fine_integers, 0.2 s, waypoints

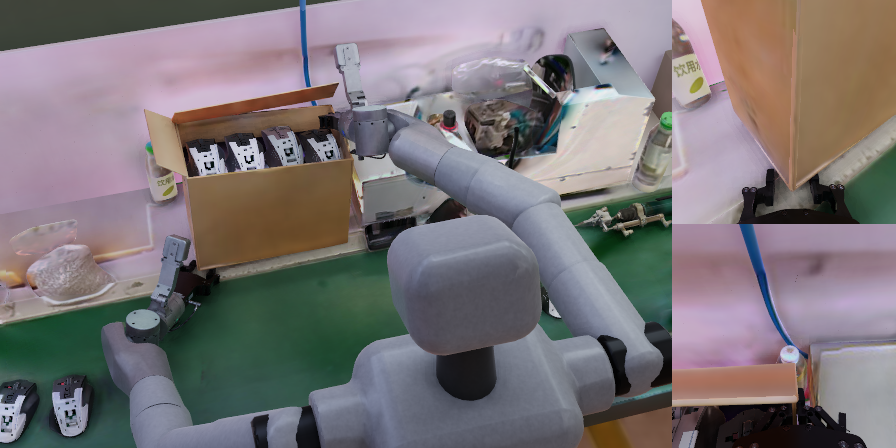R 762 -21 243, 81 5 -58, 1 -100 -8, 5. L 625 294 14, 79 -49 -37, -54 -84 -3, 37. Camera -497 292 1440, 63 -16 -76, -24 -97 0
76249,-2112,24260,-27266,341,-14070,479,62480,29428,1411,22854,-6908,15571,3657

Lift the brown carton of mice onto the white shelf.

75941,-1636,23965,-27783,117,-14155,0,61878,30508,2085,22862,-7015,15590,3594
